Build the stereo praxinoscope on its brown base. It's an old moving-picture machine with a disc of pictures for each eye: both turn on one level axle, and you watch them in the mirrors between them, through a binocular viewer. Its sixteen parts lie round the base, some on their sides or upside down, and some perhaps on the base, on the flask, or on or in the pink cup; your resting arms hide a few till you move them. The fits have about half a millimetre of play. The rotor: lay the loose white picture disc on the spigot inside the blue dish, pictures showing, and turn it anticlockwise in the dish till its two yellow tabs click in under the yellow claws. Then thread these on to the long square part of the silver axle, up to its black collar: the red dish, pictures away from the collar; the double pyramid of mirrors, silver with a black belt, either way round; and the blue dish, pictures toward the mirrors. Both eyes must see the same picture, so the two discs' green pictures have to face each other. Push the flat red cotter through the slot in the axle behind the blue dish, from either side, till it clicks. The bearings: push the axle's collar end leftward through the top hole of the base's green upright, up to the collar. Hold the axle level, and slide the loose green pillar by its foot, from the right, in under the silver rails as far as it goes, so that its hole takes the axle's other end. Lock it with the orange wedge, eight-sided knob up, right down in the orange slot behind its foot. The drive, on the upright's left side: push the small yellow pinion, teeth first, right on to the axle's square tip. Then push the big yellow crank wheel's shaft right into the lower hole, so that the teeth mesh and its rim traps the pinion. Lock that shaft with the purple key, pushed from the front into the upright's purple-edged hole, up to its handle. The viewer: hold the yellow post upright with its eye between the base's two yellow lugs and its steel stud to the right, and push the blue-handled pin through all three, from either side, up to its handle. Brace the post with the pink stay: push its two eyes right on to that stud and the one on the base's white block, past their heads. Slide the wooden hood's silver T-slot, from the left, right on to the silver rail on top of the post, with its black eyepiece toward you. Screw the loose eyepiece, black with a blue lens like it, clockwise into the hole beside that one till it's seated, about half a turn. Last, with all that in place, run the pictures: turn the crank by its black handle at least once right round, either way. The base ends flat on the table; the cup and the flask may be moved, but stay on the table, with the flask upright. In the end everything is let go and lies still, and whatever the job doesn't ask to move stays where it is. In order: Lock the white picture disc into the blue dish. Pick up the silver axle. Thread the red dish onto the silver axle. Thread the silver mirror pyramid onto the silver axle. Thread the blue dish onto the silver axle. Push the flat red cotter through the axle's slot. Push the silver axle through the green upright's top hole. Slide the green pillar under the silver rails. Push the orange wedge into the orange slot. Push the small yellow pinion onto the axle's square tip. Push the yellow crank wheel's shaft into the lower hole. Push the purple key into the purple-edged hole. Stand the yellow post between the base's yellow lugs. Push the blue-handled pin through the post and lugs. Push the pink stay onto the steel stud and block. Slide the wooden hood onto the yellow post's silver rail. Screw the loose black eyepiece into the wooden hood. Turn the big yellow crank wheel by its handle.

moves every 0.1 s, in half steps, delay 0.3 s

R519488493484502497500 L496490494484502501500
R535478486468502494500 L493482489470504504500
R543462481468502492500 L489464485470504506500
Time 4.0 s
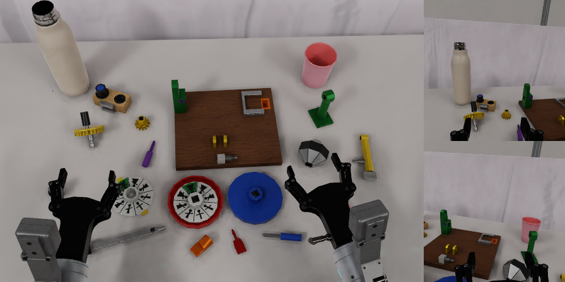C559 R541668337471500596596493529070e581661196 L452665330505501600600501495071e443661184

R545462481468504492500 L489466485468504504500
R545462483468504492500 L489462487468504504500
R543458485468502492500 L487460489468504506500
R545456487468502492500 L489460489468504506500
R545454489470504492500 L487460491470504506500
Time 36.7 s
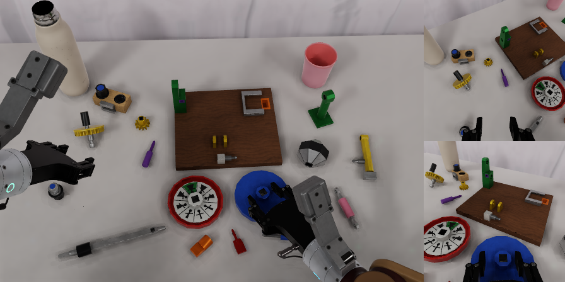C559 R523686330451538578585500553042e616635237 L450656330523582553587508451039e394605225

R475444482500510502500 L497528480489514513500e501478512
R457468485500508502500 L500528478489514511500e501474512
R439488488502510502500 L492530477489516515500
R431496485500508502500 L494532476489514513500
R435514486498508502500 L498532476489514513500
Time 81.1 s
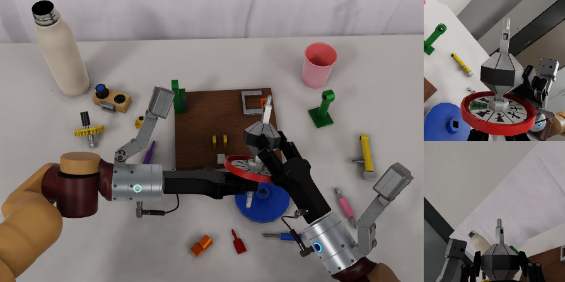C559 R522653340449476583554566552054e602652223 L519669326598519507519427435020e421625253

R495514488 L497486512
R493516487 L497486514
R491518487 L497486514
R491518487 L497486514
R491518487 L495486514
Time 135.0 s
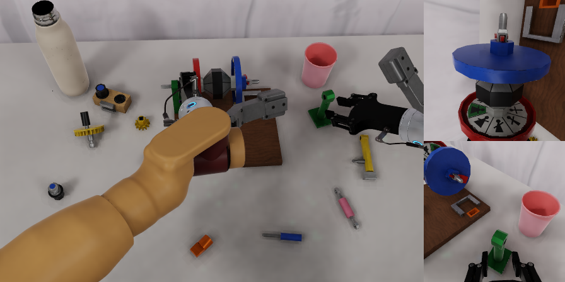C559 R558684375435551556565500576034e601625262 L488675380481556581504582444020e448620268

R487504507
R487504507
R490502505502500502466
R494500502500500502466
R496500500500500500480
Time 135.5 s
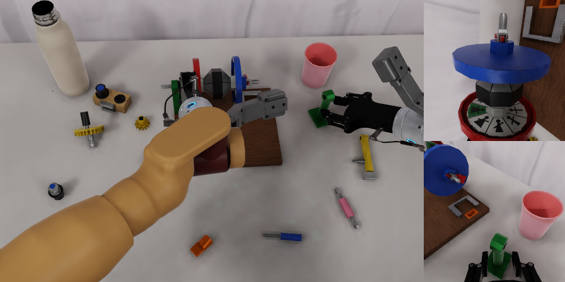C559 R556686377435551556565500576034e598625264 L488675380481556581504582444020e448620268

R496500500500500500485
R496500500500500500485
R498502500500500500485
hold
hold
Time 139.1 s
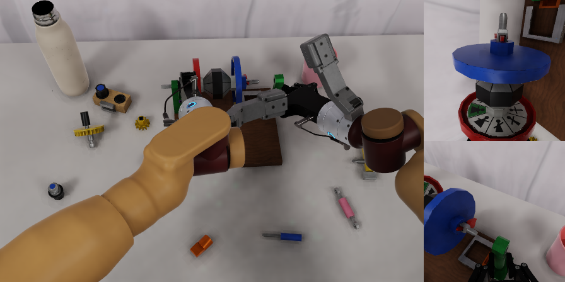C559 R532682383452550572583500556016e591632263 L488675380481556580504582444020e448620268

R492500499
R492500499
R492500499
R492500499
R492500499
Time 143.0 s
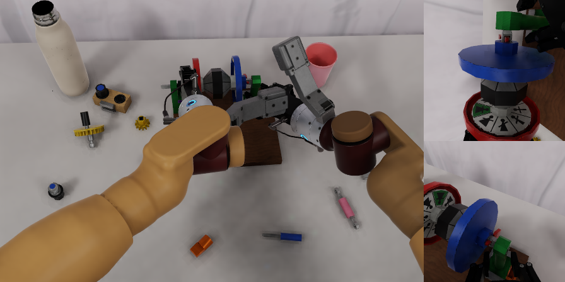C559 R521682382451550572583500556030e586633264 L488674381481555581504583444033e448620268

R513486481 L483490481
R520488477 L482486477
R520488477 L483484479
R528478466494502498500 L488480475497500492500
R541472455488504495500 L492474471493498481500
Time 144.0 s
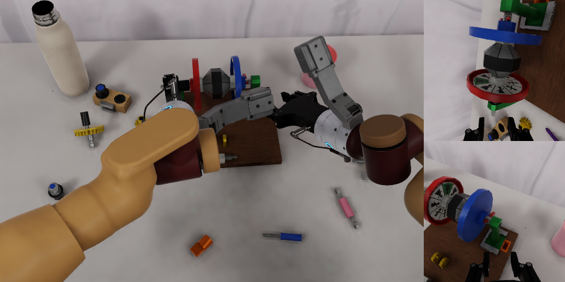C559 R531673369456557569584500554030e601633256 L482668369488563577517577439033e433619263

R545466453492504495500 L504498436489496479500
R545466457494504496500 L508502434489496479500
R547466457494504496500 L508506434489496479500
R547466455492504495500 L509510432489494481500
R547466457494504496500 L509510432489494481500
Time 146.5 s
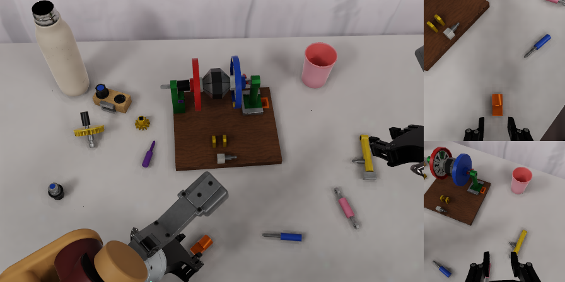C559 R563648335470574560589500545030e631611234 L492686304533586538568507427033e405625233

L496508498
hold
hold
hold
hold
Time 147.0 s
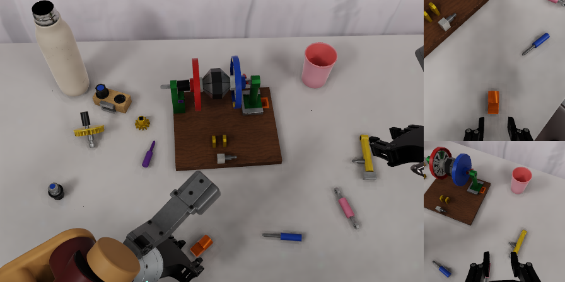C559 R564648335470574560589500545030e632609234 L492688303536587535570500429033e404623233

hold
hold
hold
L504510506
L507520509
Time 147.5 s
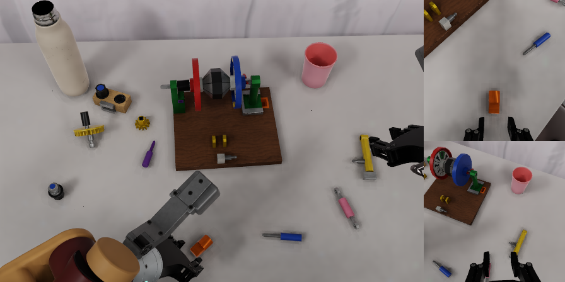C559 R563648335470574560589500545030e632608234 L492688303535587535570500429033e404623233

L512520507498502500500
L506512502
L504510504
L506512504e501488514
L508512503e503488514
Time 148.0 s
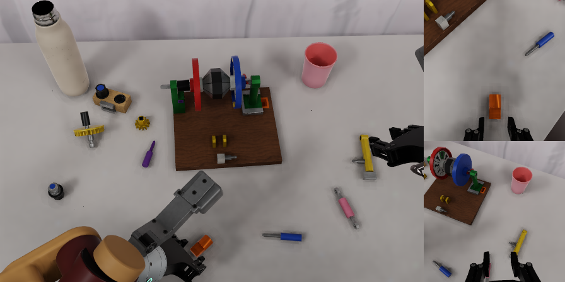C559 R563648335470574560589500545030e632608234 L493692304535587534570500428033e405624235

L504508506500502502500
L506510504500502500491
L506510504500502500491
L504506500500502500470
L502502500500500500474
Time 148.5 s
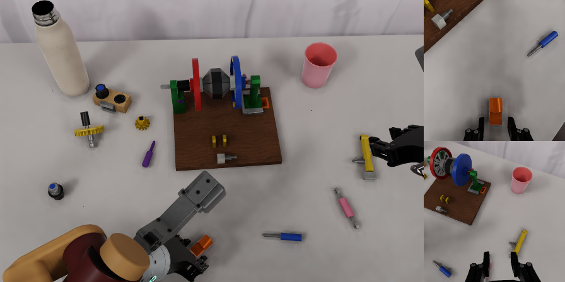C559 R563648335470574560589500545030e632608234 L494694306536587534569500428030e406623237

L500500500500500500483
L502500500500500500483
L502500500500500500483
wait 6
R492500501501494516500 L500488500
R486502503502488530500 L500478500
R485510509502490532500 L500470502
R471512512500490532500 L500468502
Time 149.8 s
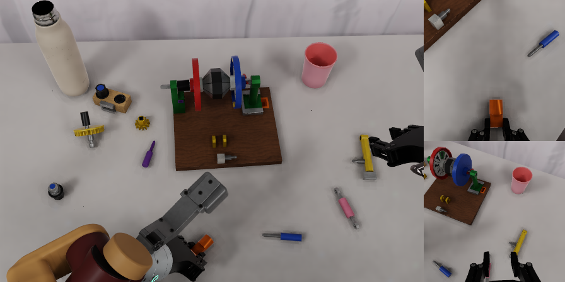C559 R561647335464572559588505548030e632609234 L495695305535587533569500428017e406623237

R457516513498488532500 L505460512505506484490
R447520514498488532500 L508450523510510471490
R441522516498488530500 L505450540510508471490
R439520518498488530500 L513452551510508471490
R457516513499492520500 L505468540507506480490
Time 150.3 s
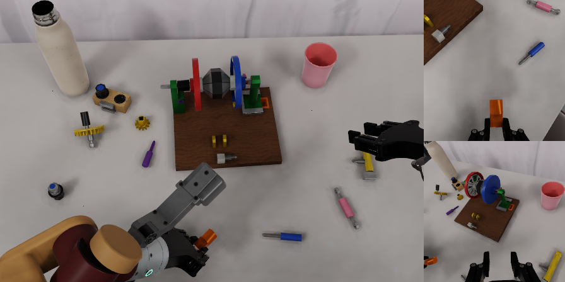C559 R553648338440558555578527556030e632610233 L496687307544583534566495425017e405621237

R463516512497492518500 L505474542507504484490
R453512513499490522500 L516468555507506478490
R453514513499492520500 L514468557507506478490
R455516513497490520500 L512470561507504480490
R455516515497488522500 L516468563507506478490
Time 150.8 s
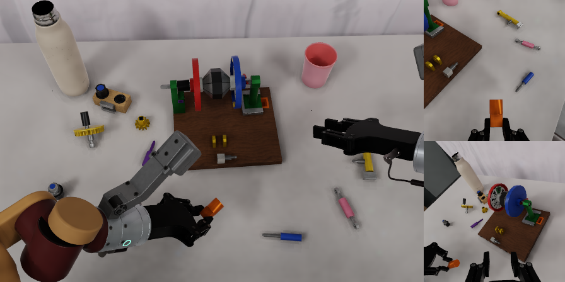C559 R539651342422540547562545564030e625619240 L501676318566567535557486419018e404618236

R457512515497490520500 L516468563507506478490
R459510515497490522500 L514472565509506479490
R461508515499488522500e454532529 L516474561510506477490
R467512514497490518500 L510478553507504480490
R481504509497496512500 L504488532503502490490
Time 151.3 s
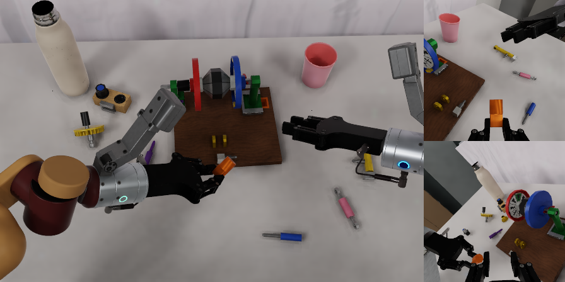C559 R528653345412526539547556568030e618625246 L505669332579552534549481415018e408620242

R485506509 L504488528505502488490
R481504509 L508486529505504484490
R478504506 L504490526505502486490
R483504507 L502492522505502490490
R488506505 L503494518503502492490
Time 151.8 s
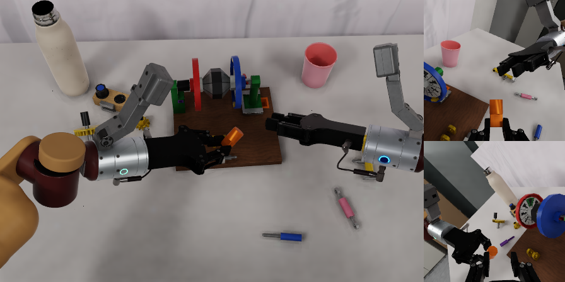C559 R521654347407517533536562570030e610629251 L509664342588536532541478412018e416623249

R490504505 L503494514503502492490
R494504504 L503492514505504488490
L503492514505504482490
L501496514505504482490
L499498512505504486490
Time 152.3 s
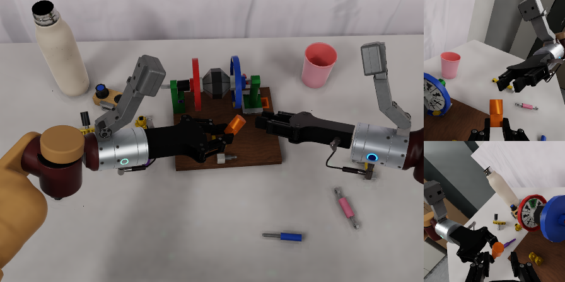C559 R518655348407517533536562570030e608630253 L510662347592526530536477410018e421626252

L499498510503500492490
L498500504
hold
hold
hold
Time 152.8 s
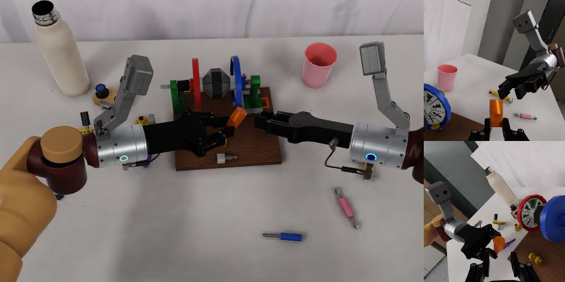C559 R518655348407517533536562570030e608630253 L510662349594516529532476408018e426628254

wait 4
R488502503
R480502507
R476502506
R486500505500498498500
R490500505
R490500505
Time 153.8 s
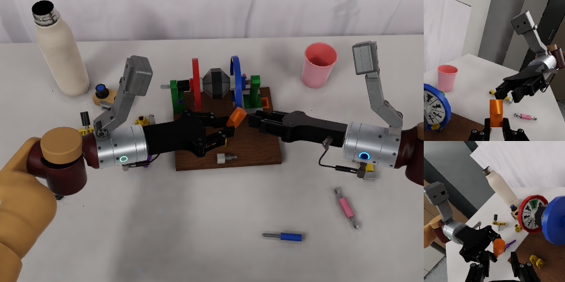C559 R515656349407517533537562570030e606631254 L510662349594516529532476408018e426628254

R486502503
R488502503
R490500503
R490500503
R492500503500500498470
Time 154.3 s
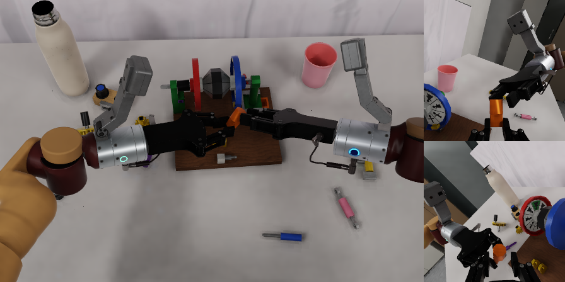C559 R512656351407518532536561570030e604631256 L510662349594516529532476408018e426628254

R496500502500500498470
R500498500500500500482
R500500500500500500482
R500500500500500500482
hold
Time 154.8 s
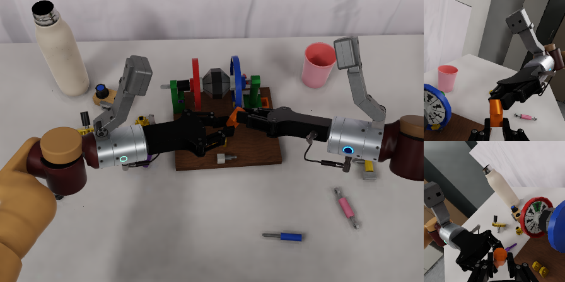C559 R511656351407519533537561570019e603631257 L510662349594516529532476408018e426628254

hold
hold
hold
L500500500500500500514
L500500500500500500510
L500500500500500500508
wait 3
L480498495
L461494487
L449492488
L453490487
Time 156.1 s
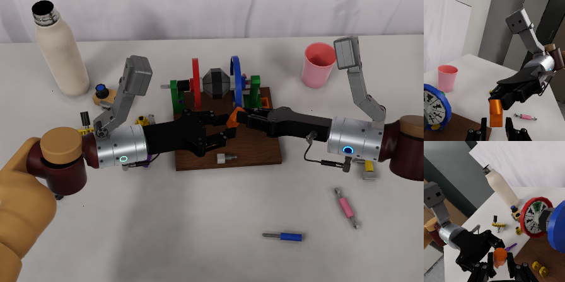C559 R511656351407519533537561570019e603631257 L509661348594516529532476408027e425628253

R523518490506504494490 L468500496498492506505
R544536479513506487490 L481508507497482512505
R552544475511508485490 L492508503497482510500
R549544491513508483490 L480516507497482510500
R552548506515508481490 L467526516497478512500
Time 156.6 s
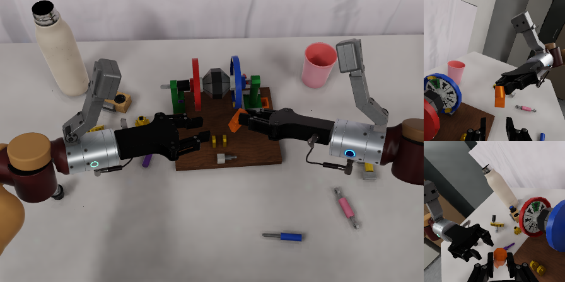C559 R515659350409521536541555572019e605631255 L499661347591521536540477411031e417626248

R543538509511508485490 L471524516497482510500
R539536523511508485490 L467528518497484510500
R537538539513508481490 L454536527497480514500
R531532538511506483490 L456536523497482512500
R519522545511506485490 L461536519497482510500e501512490
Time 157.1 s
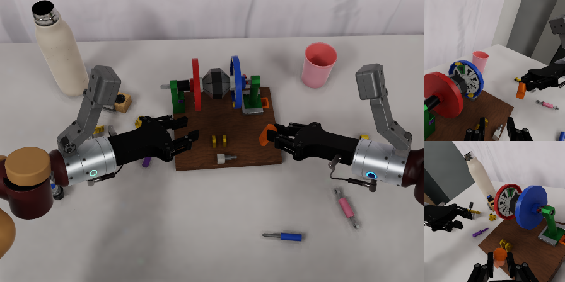C559 R526669351416529545554539575019e610631250 L492667352581529550557480420031e413626244

R516524557513506481490 L450542525497480512500
R512520557513506483490 L454536525497482510500
R504516560513506483490 L452536529497480510500
R495516568513506479490 L450540529497478512500
R492510560511504483490 L456536523497480510500
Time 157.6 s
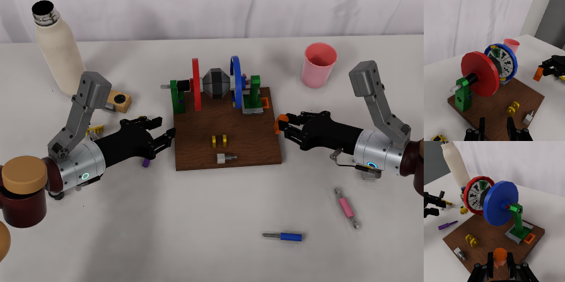C559 R532676364424537554563520575019e605630255 L479676358568539563572486432031e412628242

R483502549509504485490 L469528518497484508500
R479502543507504484490 L475524514497486508500
R474498534507502488490 L479518511499488508500
R482498529505502490490 L483516507500490506500
R486500523505502492490 L490512505498492504500
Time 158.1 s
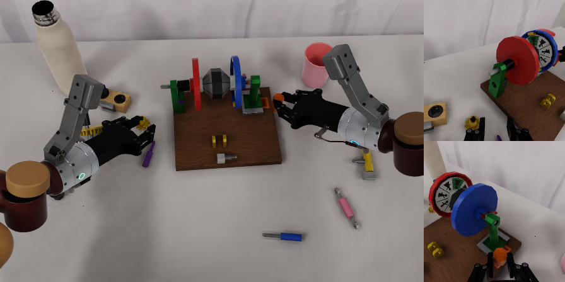C559 R530680378433543560568502573019e595628263 L469684364552545572583492445031e413629242

R489498519504502494490e475502508 L494510504498494504500
R495500510 L498504502
R498504502 L498506502500494502500
R502516498 L494508504500488506500
R498518498 L496508504498488506500
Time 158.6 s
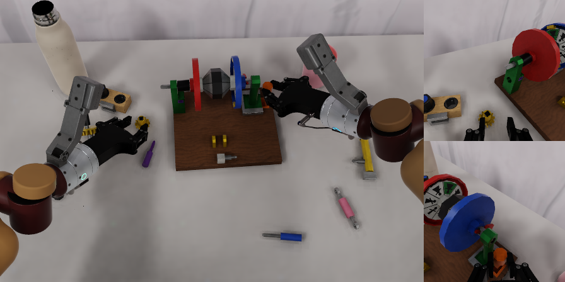C559 R526679383437545563569495573019e589627267 L466686366546547575587495451031e414630242

R498518498 L498506504498488506500
R498516498 L496506504500490506500
R500512498
R500508498
R500504498
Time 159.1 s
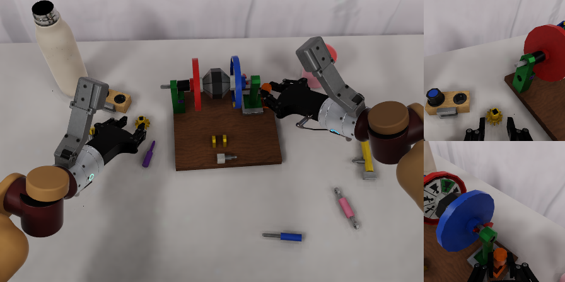C559 R526682383437545563569495572019e587628267 L464688367534550580592500460031e414630242

R498504498
R498504498
R498504498
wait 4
R500506500506500500490
R502514500514498503490
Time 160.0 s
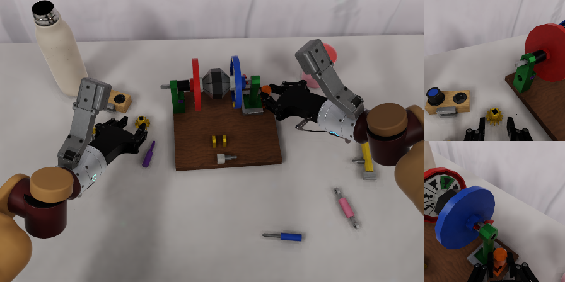C559 R526683383437545563569495572019e586629267 L464688367534550580592500461031e415631242

R502518498508498503490
R502518498
R500504500
hold
R502500498498502498490
R502502496496502498490
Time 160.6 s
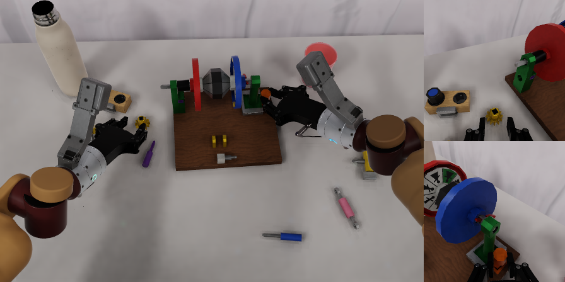C559 R526686383435540565568492573019e584630267 L464688367534550580592500461031e415631242

R502502500490500499490
R502502504484500499490
R502504504484500499490
R502504504488500499490
R502506504494500500490
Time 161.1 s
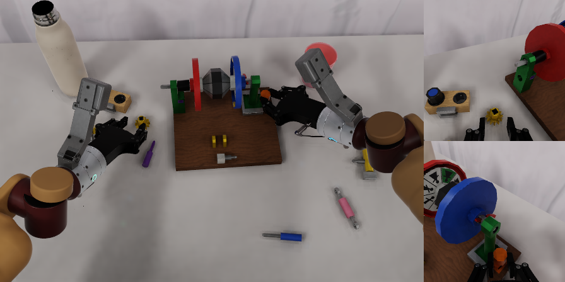C559 R526686383436545562568497573019e584629268 L464688367534550580592500461031e415631242

R500508502
R500508502
R500506502
hold
hold
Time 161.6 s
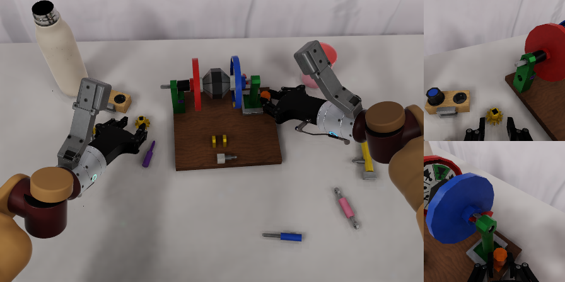C559 R526688383436548560568500573019e580627270 L464688367534550580592500461031e415631242

hold
hold
R500502500500500498514 L503506508
R500502500500500498509 L507512517
R502502500500500498507 L505510518
L501508516
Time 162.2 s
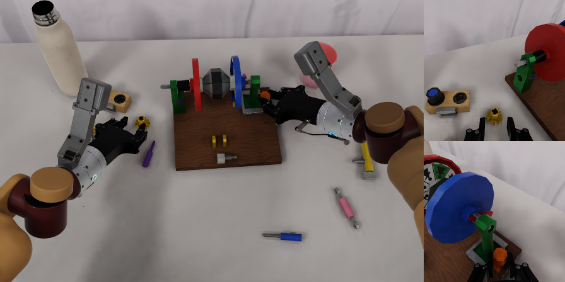C559 R526688383436548560568500573020e579627270 L465689367534550579592500461031e415631243

L501506514
L503506512
L501506510
L501506510
L501506510
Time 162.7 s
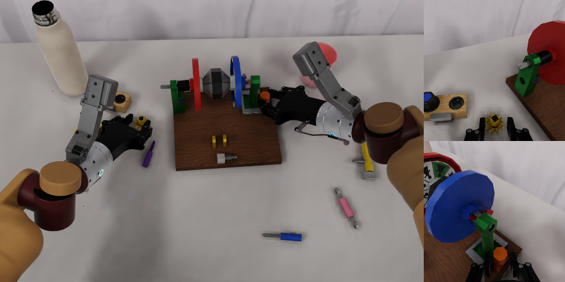C559 R526689383436549560568500573027e579627270 L466691371534550580592500461031e419632246

L500502506500498500469
L498500504500498500469
L500498502500500500481
L500498502500500500487
L498498502500500500487
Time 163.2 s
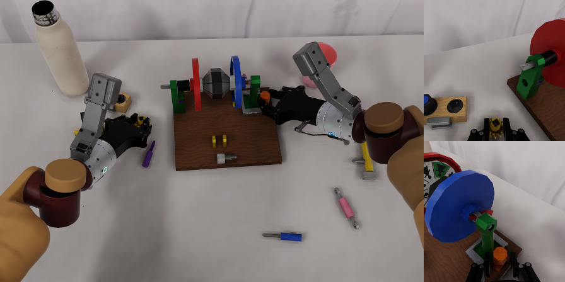C559 R526689383436549560568500573027e580627270 L467693373533550580592500461014e421632247

L498498502500500500487
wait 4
R507492492 L500490500
R515486485 L500480500
R521488479 L500470500
R520488477 L500468500
R528476468494506498500 L500470502497496490490
R537466456488514495500 L502474502493490480490
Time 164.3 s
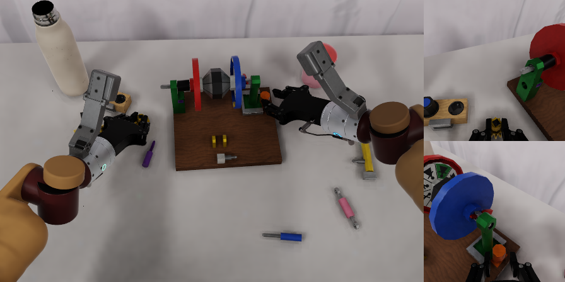C559 R529686381437549560568499573027e588627267 L466690373533551579592500461014e420632247

R535460454488512493500 L500476502493488480490
R529462452490510493500 L500480500491490481490
R531458452492510495500 L500480502491490479490
R533458450492508495500 L498478504493488480490
R533458452492508495500 L498482502491488479490
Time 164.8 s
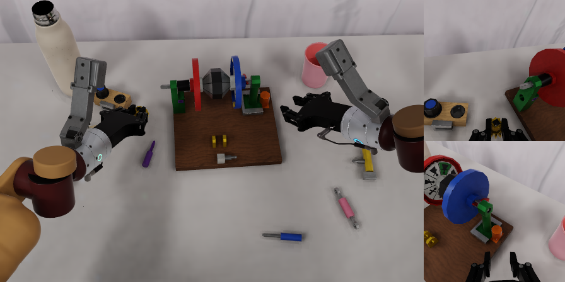C559 R538679371446558561575501566027e604627259 L467684373535551579594484469014e419631246

R533458452494508496500 L500482502491490479490
R533458452494508496500 L500482504491490479490
R533458452494510496500 L502482504491488479490
R531456452494510496500e529496464 L500484504491488479490
R529458452494508496500 L502484502491490479490
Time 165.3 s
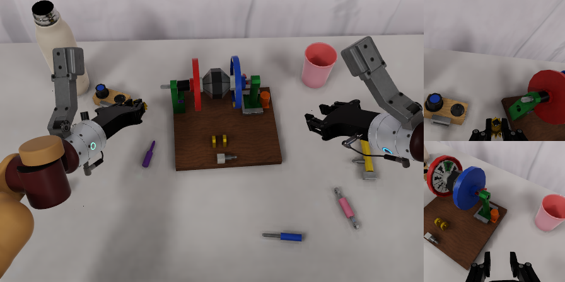C559 R547669359454565561581502559027e616624249 L466679374537550578591464481014e419632245

R531458452494510496500 L500486504491488481490
R533458452492510495500 L498486504491488479490
R531458454492510495500 L502486504491490479490
R533456454496510496500 L498488506491488481490e514516499
R531456452496506496500e532462468 L498490506491488479490e514516499
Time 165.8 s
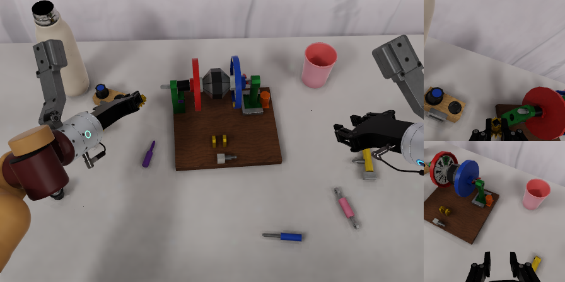C559 R556658346463571560586501551027e624620241 L466675374538550578584446494014e420633245

R531460456496506496500e534454470 L498492504491490479490
R522472475 L496496502495494490490
R507490492 L498494504491490483490
L498492506486484473490
Re506482500 L497492508486482471490
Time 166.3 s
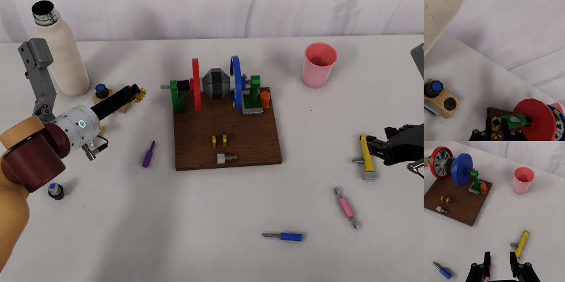C559 R563649335470575559589500545027e630614235 L465673376539550578575434505014e423636246

Re508478501 L495494508486482471490
L497496508486484469490
L495498508486482469490
L496502506484482471490
L498504506484482471490
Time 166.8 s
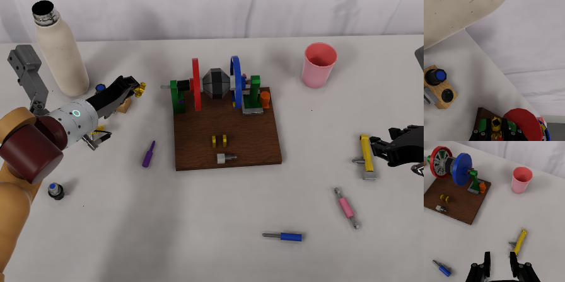C559 R564648335470575560589500545027e631611234 L466671377541549577552418525014e426637247

Re506478500 L498506506484482471490
Re506478498 L500508504484484471490
R504498500 L502512504484482471490
L502514504484482471490e538520505
L504518502484482469490e544522503
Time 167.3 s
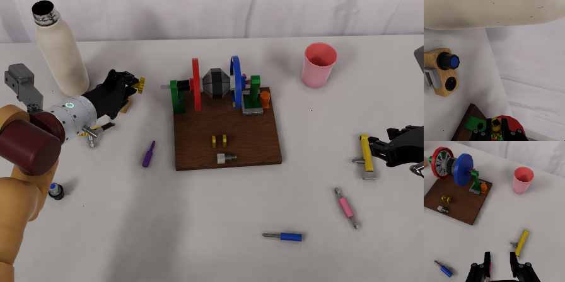C559 R563648335470574559589500545027e631610235 L466671378543549576526413542014e431639248

L504518502484482469490
L500514500489490483490
Re504484500 L504506500496496496490
Re504482500 L510500503e524510502
L516500501e528510502
